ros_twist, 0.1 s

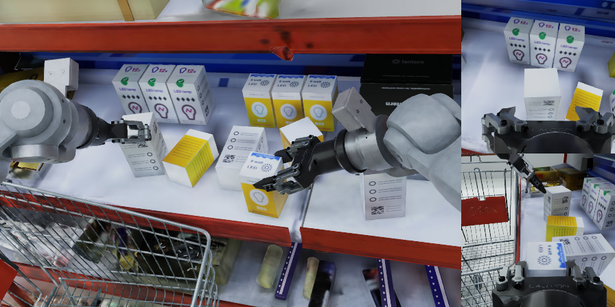R 564 -1 92, 19 85 -49, 98 -22 0, 54. L 610 259 130, 65 6 -76, 11 -99 1, 94. Camera -3 -188 705, 68 28 -68, 20 -96 -20

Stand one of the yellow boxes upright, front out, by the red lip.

right_twist: {linear: {x: -0.003, y: 0.005, z: -0.025}, angular: {x: 0.00, y: 0.00, z: 0.00}}
right_gripper: {position: 0.050}
left_twist: {linear: {x: 0.018, y: 0.005, z: -0.017}, angular: {x: 0.03, y: 0.01, z: 0.01}}
left_gripper: {position: 0.094}
